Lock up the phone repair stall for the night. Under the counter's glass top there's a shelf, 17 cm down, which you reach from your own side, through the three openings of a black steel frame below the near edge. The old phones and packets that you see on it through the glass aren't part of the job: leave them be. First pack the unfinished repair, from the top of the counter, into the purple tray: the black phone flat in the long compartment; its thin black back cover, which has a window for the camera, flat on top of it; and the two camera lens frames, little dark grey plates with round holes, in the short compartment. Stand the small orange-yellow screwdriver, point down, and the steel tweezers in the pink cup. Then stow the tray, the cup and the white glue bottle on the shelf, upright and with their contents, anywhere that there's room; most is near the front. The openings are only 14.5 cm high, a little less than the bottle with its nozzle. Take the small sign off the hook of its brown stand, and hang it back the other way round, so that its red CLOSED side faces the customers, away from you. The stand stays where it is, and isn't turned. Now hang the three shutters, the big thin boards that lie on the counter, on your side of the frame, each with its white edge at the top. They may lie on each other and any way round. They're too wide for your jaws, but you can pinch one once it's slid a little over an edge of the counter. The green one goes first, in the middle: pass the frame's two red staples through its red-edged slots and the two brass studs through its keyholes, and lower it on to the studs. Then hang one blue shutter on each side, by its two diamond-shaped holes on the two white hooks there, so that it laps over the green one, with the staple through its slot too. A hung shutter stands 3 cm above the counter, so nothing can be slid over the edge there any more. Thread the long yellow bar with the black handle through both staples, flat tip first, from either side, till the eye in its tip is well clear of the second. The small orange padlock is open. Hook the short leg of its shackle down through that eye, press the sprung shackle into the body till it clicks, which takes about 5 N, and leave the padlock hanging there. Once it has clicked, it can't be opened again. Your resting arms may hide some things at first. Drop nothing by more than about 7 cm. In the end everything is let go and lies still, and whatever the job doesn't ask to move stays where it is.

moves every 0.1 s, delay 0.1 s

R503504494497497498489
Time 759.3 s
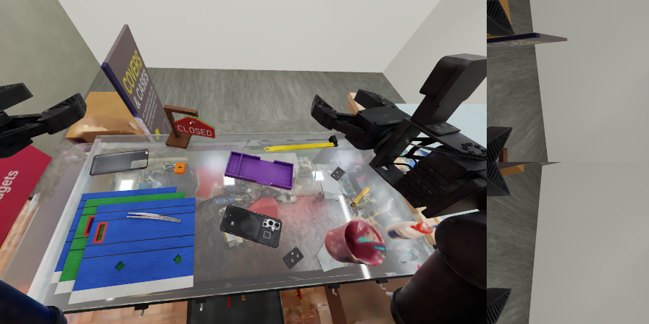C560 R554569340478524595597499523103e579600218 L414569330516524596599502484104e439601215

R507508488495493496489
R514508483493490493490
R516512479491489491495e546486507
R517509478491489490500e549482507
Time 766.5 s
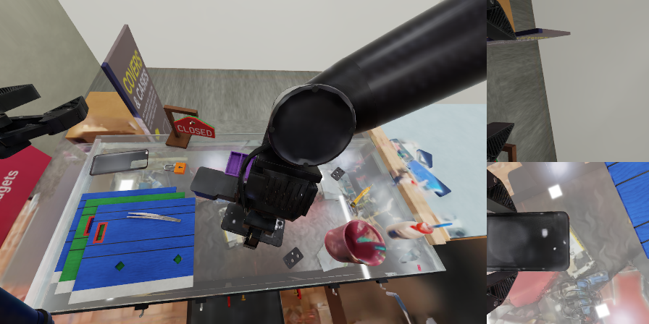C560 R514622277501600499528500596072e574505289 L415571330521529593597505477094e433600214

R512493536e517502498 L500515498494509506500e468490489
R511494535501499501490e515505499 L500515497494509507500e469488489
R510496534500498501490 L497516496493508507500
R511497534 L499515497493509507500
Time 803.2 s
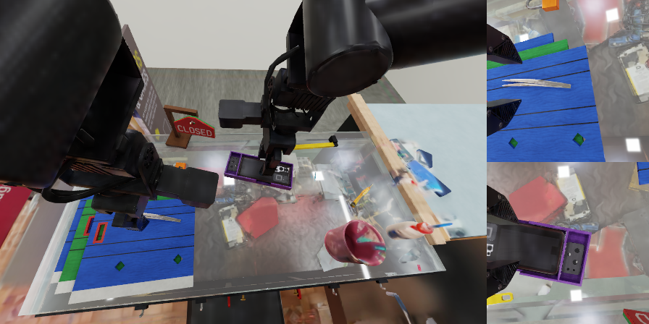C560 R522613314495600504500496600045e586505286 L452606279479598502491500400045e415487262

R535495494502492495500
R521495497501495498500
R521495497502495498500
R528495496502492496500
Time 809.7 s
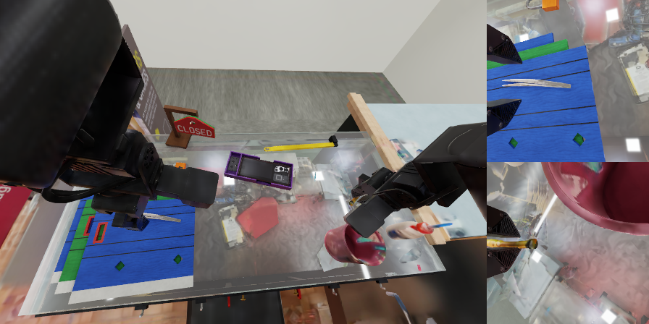C560 R595624296527594522439499579012e615491261 L452606279479598502491500400045e415487262

R500500499499500500495
R499500499499500500495
R500500500500500500495
hold
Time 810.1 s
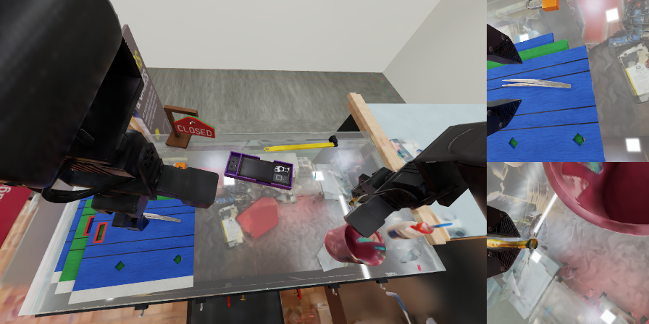C560 R595624296527594521439500579012e615491261 L452606279479598502491500400045e415487262

hold
hold
R500485498500501501489
R500470497500502503490
R498469496500505510490
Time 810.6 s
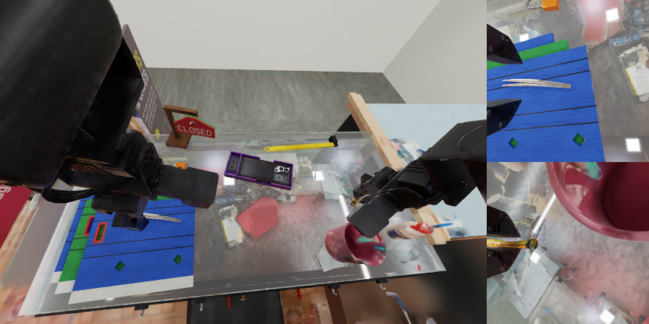C560 R594621295526595520439500579012e616488257 L452606279479598502491500400045e415487262

R498476494500508515490
R499480493501510517490
R499481493501509517490
R498481492500509517490
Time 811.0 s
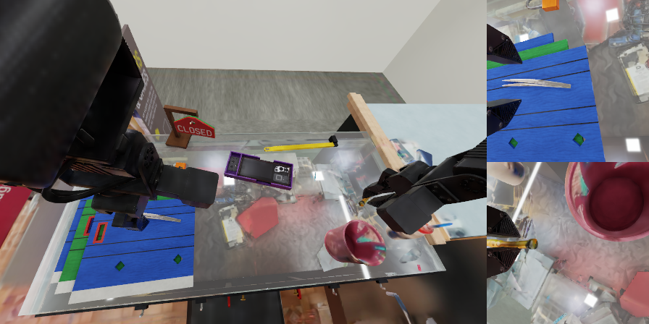C560 R592612291507598517448489585012e621480239 L452606279479598502491500400045e415487262

R499480492500510517490
R498479491500510517490
R498479490499510516490
R496478490499510516490
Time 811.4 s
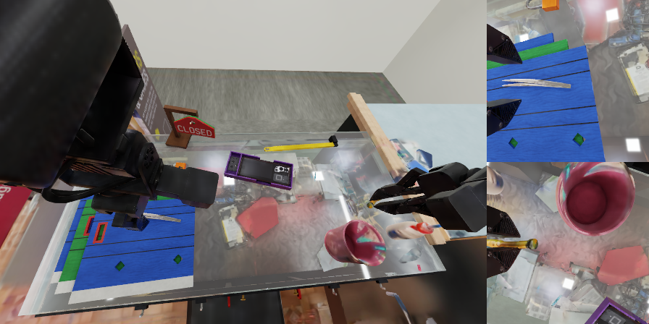C560 R590605286484597516463479591012e622477223 L452606279479598502491500400045e415487262

R495477490499510516490e501500470
R494476489498511516490e500500472
R492476489498511517490
R490475488498511516490
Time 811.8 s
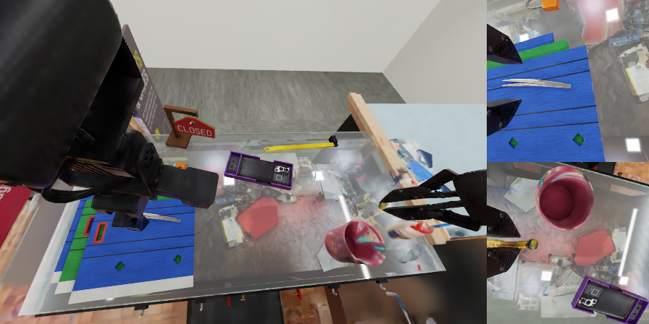C560 R586595281463591517482475595012e621476212 L452606279479598502491500400045e415487262

R489474487498511515490
R486474487497511515490
R484475486496512515490
R482477486496512514490
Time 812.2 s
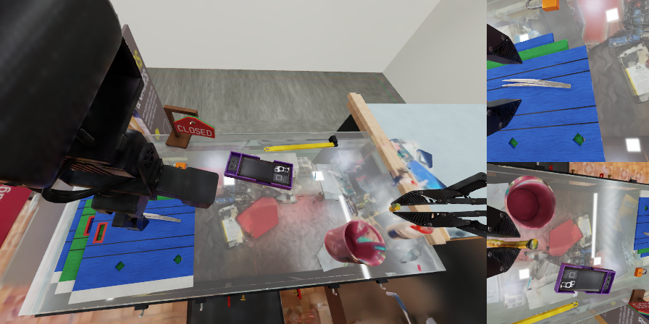C560 R580585276446582521503477597012e618474204 L452606279479598502491500400045e415487262

R481480486496512514490
R482486487496512513490
R485491488496511512490
R489493492497508509490
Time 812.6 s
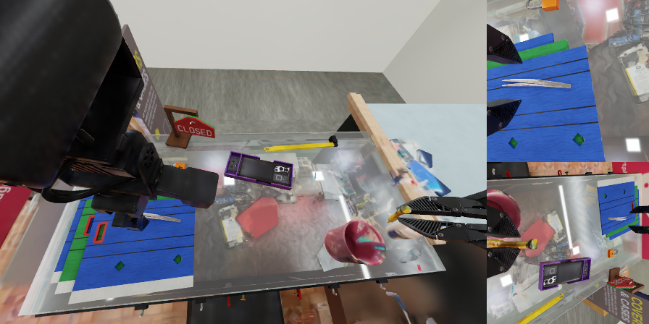C560 R573577271435572527523485596012e614471199 L452606279479598502491500400045e415487262

R491496494498507508490
R491498494498507508490
R492499495498507508490
R493499495498506507490
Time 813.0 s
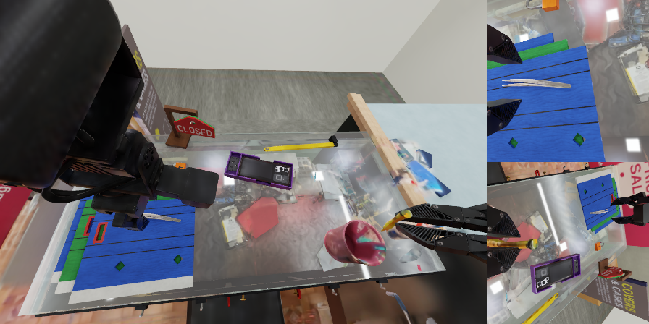C560 R569576268431565531535492593012e613472197 L452606279479598502491500400045e415487262

R494500496498505507490
R494500496498505508490
R494500496498506508490
R497500498499504504490
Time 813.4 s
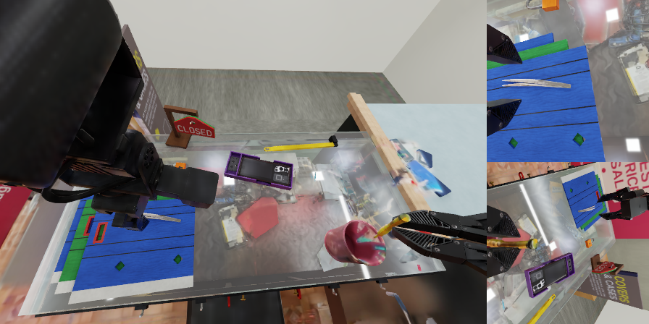C560 R567576266427559535542498591012e615473196 L452606279479598502491500400045e415487262

R498499500
hold
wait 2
R501514500 L502510499500500500490
R503529499 L504520499500499500490
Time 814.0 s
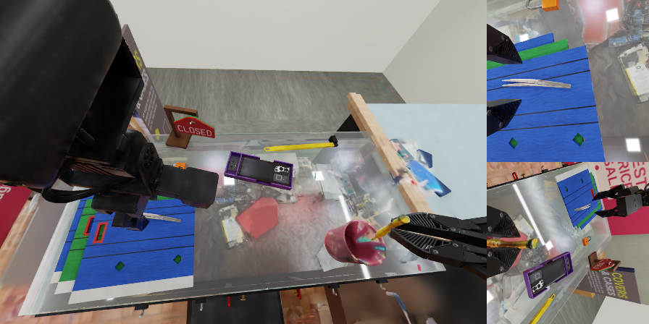C560 R566577266427558536544499590012e616475196 L453607279479598503491501400044e415488262

R503533497 L503524496498499500489
R503529498 L502521496498500500494
R503524498 L502517497
R503518499 L502513498
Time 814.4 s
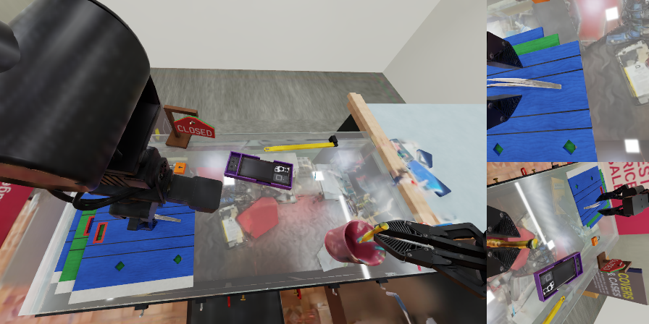C560 R568589265427557536544499590012e625484199 L454615279479598502492500400033e418492267

R502515499 L501510498
R501513499 L500508498
R501511498 L500507499
R502509499 L500506499
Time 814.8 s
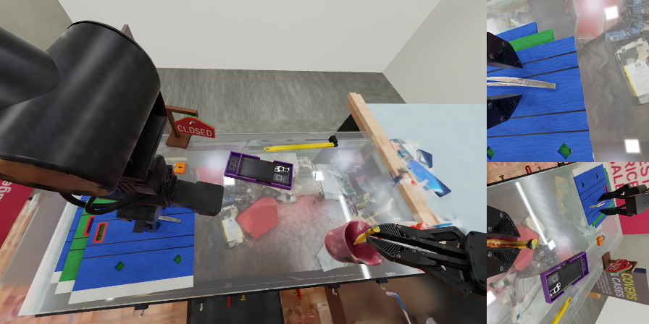C560 R568594265427557536544499590012e628489201 L454618279479598502492500400033e419495269

R502508499 L500506499
R501508499 L500505500
R501509499 L500505500
R501508499 L500504500
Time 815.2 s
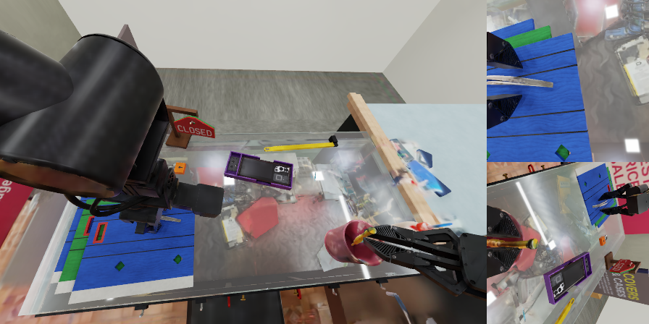C560 R569597265427557537544499590012e630491201 L454620278479598501492500400033e419496270

R501504499500500500514 L500503500500500500490
R500502499500500500510 L500501500500500500490
R500501499500500500508 L500500500500500500481
L500500500500500500482
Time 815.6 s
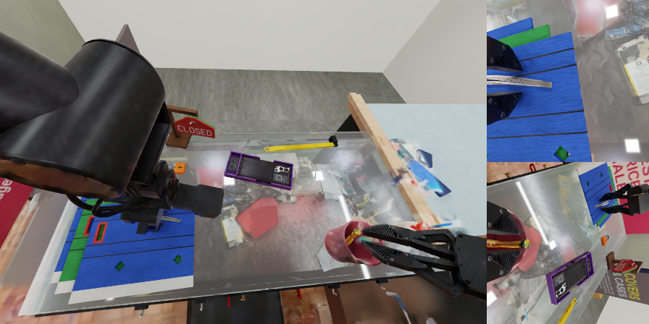C560 R569599265427557537544499590020e631492202 L454621278479598501492500400024e420497270

L500500500500500500485
L500500500500500500488
L500500500500500500490
L500500500500500500495
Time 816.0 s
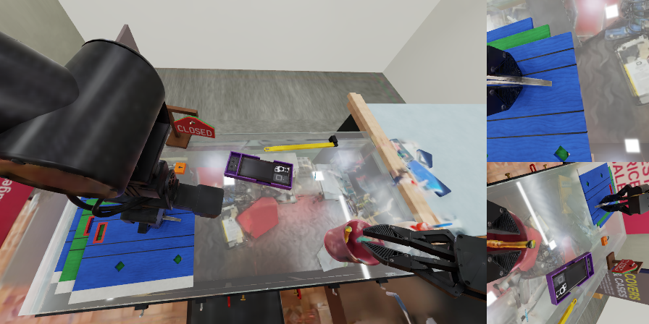C560 R569599265427557537544499590020e630492201 L454621278479598501492500400011e420496270

L500500500500500500495
L500500500500500500495
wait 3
R507490497 L504486500500500500490
R514479493 L507472500
R519484493500502499540 L520473502500502497490
R518492493500503499540 L531481500499503495490
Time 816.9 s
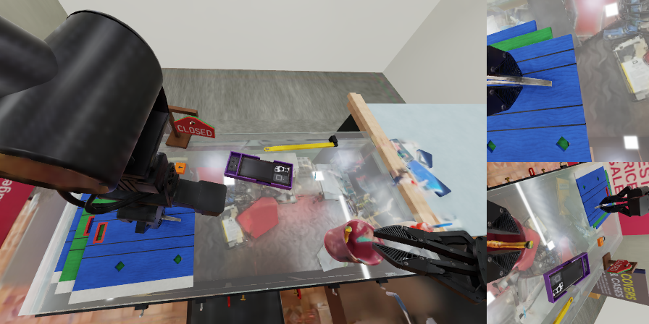C560 R572594263426557537544499590025e628489200 L456615277480598500492498400011e420493269

R516495493500503499540 L536486497499503494490
R511497496500503499540 L524491500500502496490
R503513499501504500540 L523492500499501496490
R497527501503505501532 L530491497498502494490
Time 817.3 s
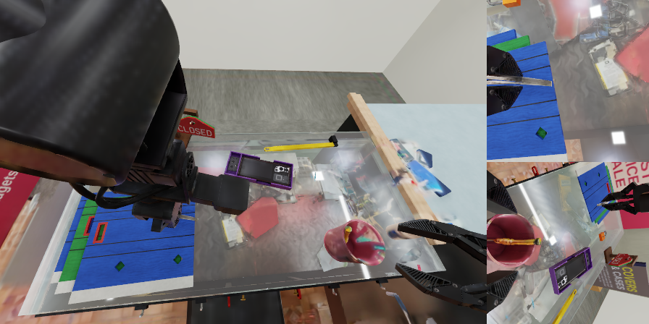C560 R577593261429557541548498588077e626487198 L468610276486599499489497401011e424489268

R495533501502506502518 L536489498498503493490
R497522501501504501508 L523492498499502496490
R497519498501505503500 L524492498499501495490e503503503
R498523497503507505500 L531490496498502493490e502504504
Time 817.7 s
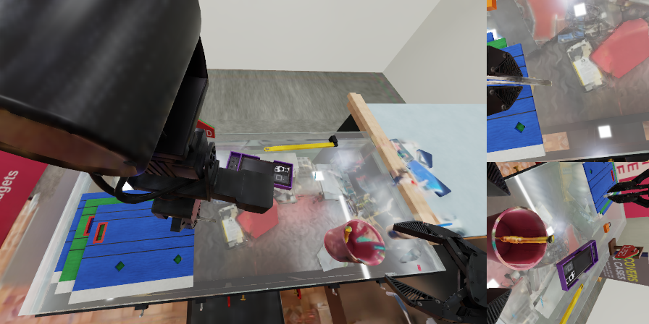C560 R576603262431554548554495584103e632497199 L479607275494600496486496401011e427488269

R496528494502508507500 L536489496497502492490
R498519495501505505500 L524492497498501495490
R501511493502504505500 L524492497498501495490
R505507493503506506500 L531490495498502492490
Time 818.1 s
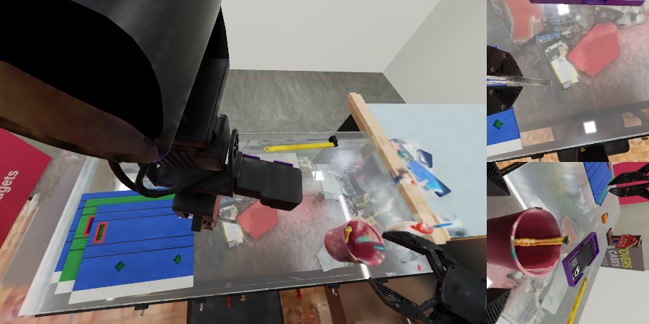C560 R575611260432547556562497578103e637509202 L490603274502600493484494402011e428489270

R505510490503507507500 L536488495498503491490
R503507493502505505500 L523492496498502494490
R503504493501503504500 L524492497498501494490
R505499494502504504500 L530490496498501492490
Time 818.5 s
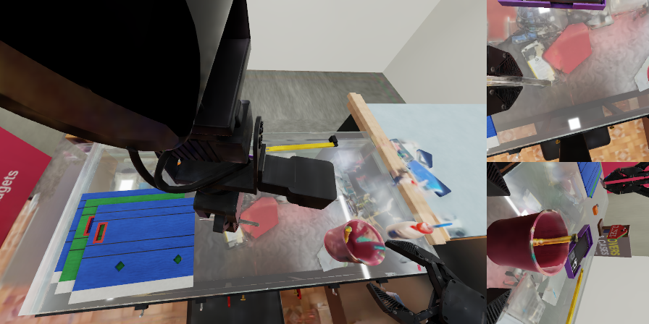C560 R577613258433539563568499573103e639517205 L502599272512599490480493402011e429489270

R506500493502505504500 L536487495498502490490
R503500495502503503500 L523492496498502494490
R501501497 L523492496498502493490
L531489496498502491490e500511506
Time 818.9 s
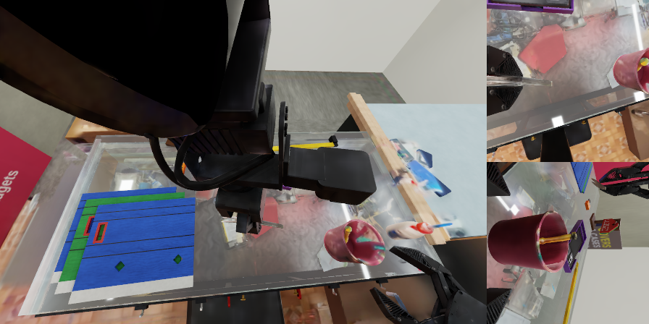C560 R578612256435534568572500569103e640522206 L513595270523597487477493403011e430490271

L535487495497502490490
L523492496498502493490
L523493496498502493490
L531490495497502491490
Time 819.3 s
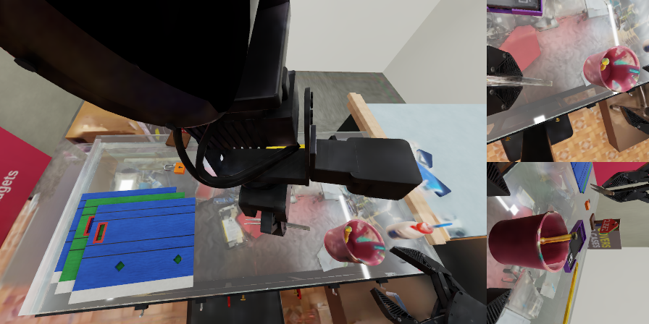C560 R578612256435533568572500569103e640522207 L524591269533593484473493404011e431494274

L536488495497502489490
L523492496498502493490
L523493496498502493490
L531490495498502490490
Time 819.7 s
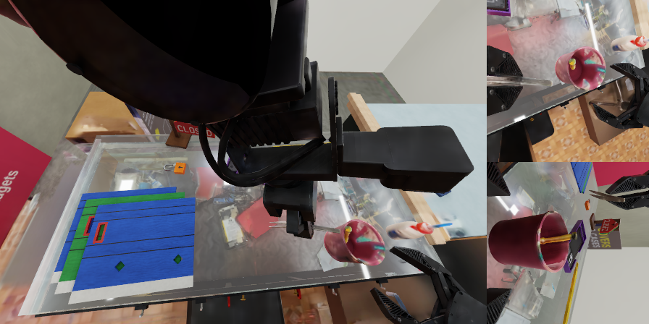C560 R578612256435533568572500569103e640522207 L535587267544588480470493405011e432497276

L536489494497503488490
L523494496498502493490
L523495495498502493490
L531491494498502490490
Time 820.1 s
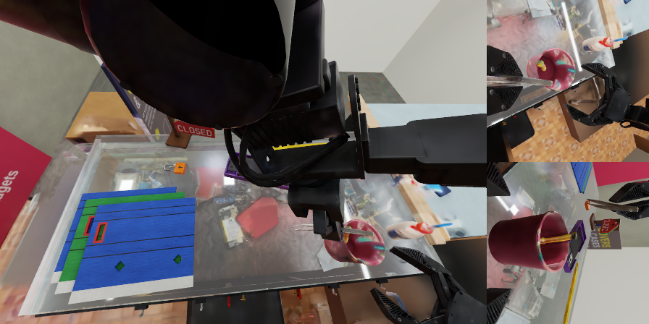C560 R578612256435533568572500569103e640522207 L547584265554581476466494406011e435502278

L536490493497503488490
L523494495497502492490e506520507
L523496495497502493490e507522507
L529494495497503491490
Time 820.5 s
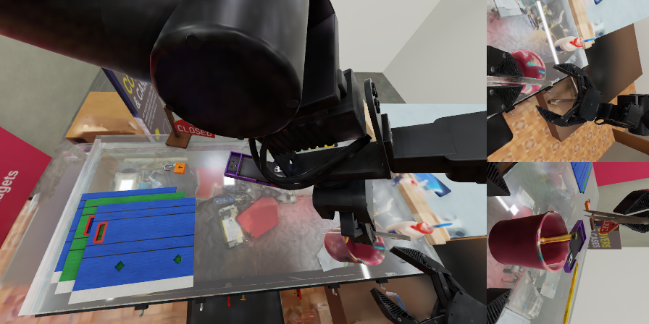C560 R578612256435533568572500569103e640522207 L558581264563572472462497407011e438508281

L530494493497503491490
L524496494497502492490
L514498496499501495490
L511499498499501497490
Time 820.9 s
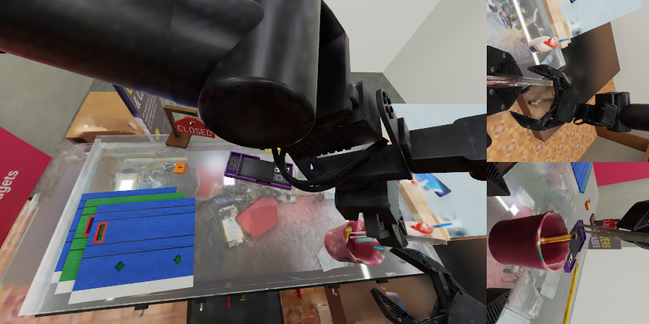C560 R578612256435533568572500569103e640522207 L568578262570564467459498409011e442515283

L513498498499501496490
L513498498499501496490e505515503
L510499498499501497490
L509498498498501497490
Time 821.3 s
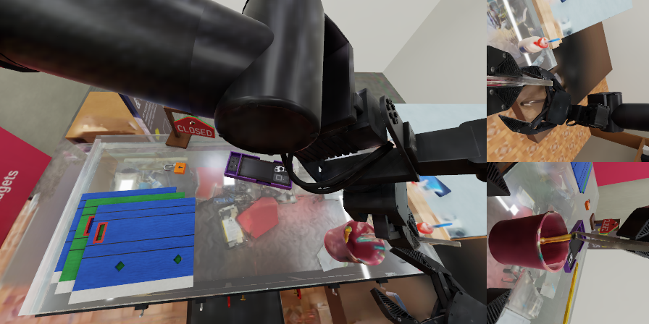C560 R578612256435533568572500569103e640522207 L573578261572560466457499409011e444518284

L508498498
L507498499499501498490
L508498499500501497490
L506499500
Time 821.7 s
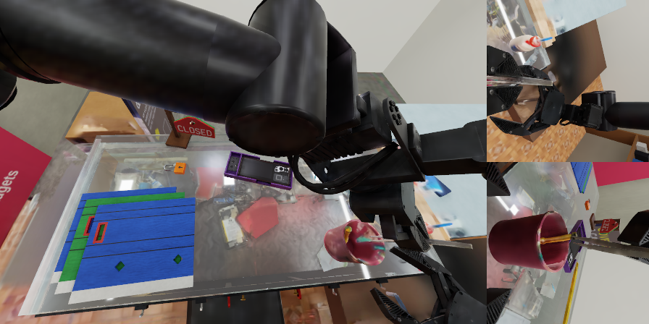C560 R578612256435533568572500569103e640522207 L576577260574557464456500410011e445521284

L503500499
Le500507500
Le499507500
hold
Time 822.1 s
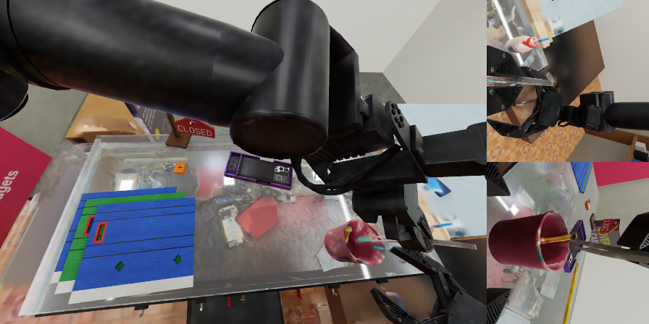C560 R578612256435533568572500569103e640522207 L577577260574557464456500410011e446523284

hold
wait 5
R491502509 L501512507
R482504518 L502525514
R478503521 L499533511
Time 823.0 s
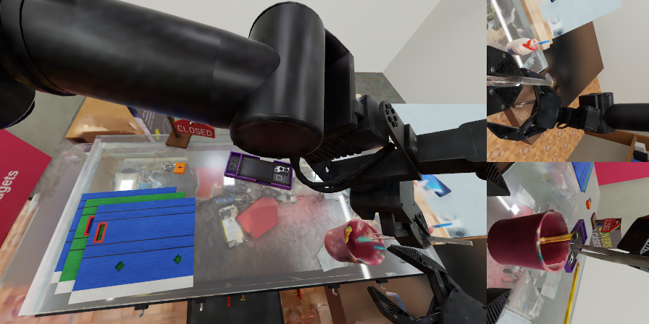C560 R577613258435534568572500569103e640522207 L577580262574556464456501410011e446525284

R482503518 L497531503
R486502515 L497526500e498522499
R490502511 L497518500e497520498
R492501509 L498514500
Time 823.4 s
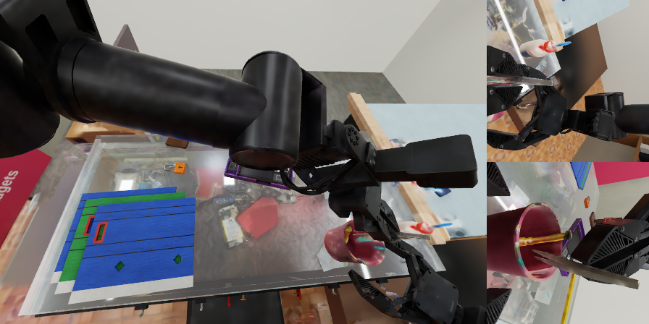C560 R570615264434534568572500570103e640524210 L576591265574557464456501410011e446532284

R493502509 L499512500
R493501508 L498511500
R494501507 L498509500
R495501506 L499508501
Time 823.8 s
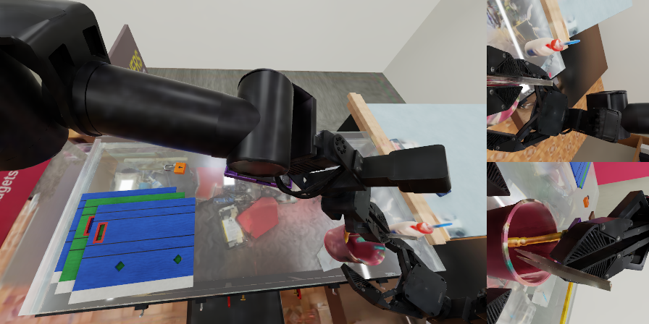C560 R567616266434534568572500570103e640526211 L576595265574556464456500410011e445536284

R496501506 L499508500e498512498
R496500506 L499508500e498513498
R496500506 L499507499
R497500504500500500460 L500505500499500500514
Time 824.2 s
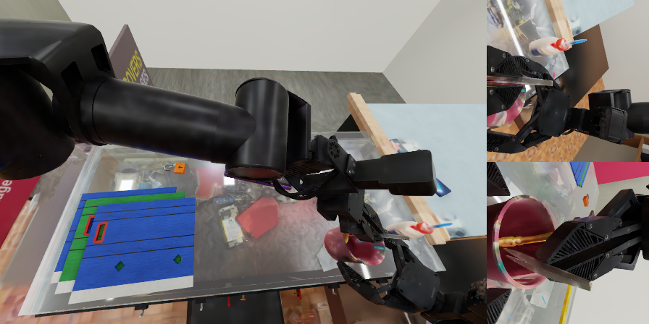C560 R566616268435534568572500570103e640527212 L575598265574557464456500410011e445540283

R498500503500500499460 L500502500499500500511
R499500501500500499465 L500500500500500500509
R500500501500500500479
R500499501500500500479
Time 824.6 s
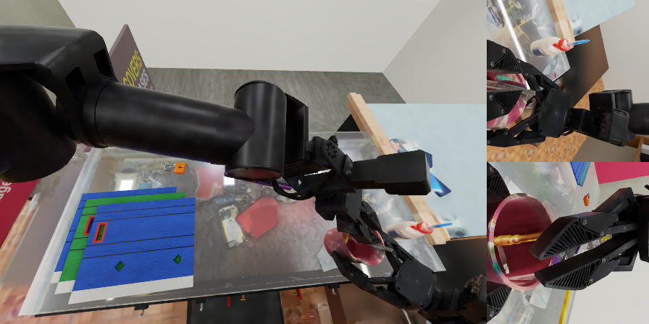C560 R565616269435534568572500569085e640526212 L575599265574556464456500410020e445541283

R500499501500500500479
hold
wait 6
L492488503
L484477507
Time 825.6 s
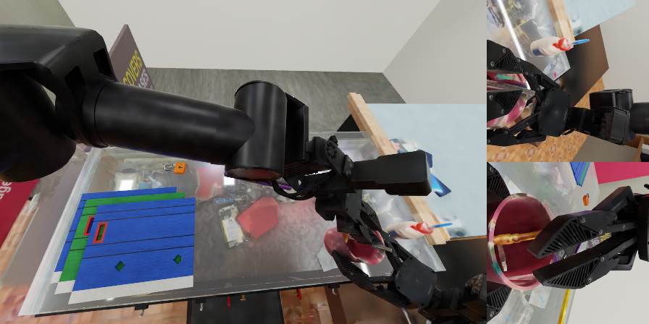C560 R565616269435534568572500569085e640526212 L575598265574556463456500410020e444540283

L487481510
L484486514501499501540
L476486517501498504540
L472483523502497504540
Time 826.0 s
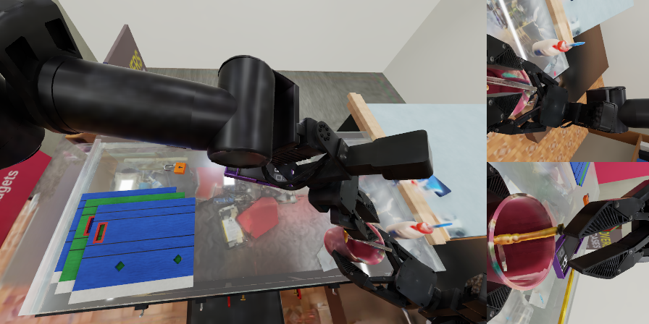C560 R565616269435534568572500569085e640526212 L568592268573558463456499410038e438535283

R500493499 L474494525503497506540e483485497
R499485498 L474508526504497509540
R500481498 L475513526504497509533
R500487499 L483509520503497506519
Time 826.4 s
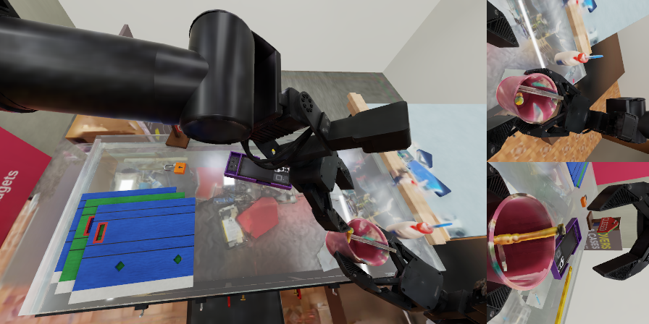C560 R565612269434534567572500570085e640523209 L558591277568566468459498409089e433529282

R496492490500502500490 L482510520503497507508
R491493480 L478513522503497509500
R489494473499502501490 L475515527504496510500
R494496482 L483510519503497507500
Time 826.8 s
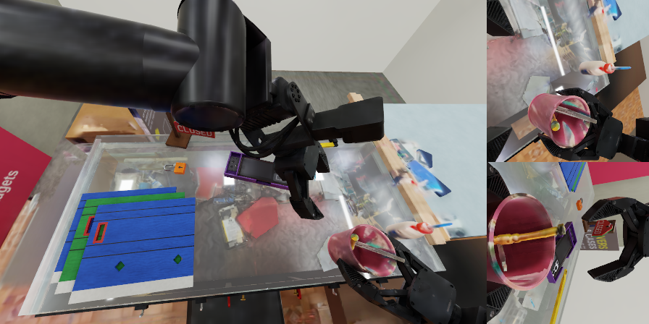C560 R562608264436534569573499569085e639520206 L550596285562574473463497407104e431525282

R492499479499502500490 L482509519503497507500
R489500473500503500490 L478513523503497508500
R486502468499503501490 L475515527504497509500
R490502478 L482510518503497507500
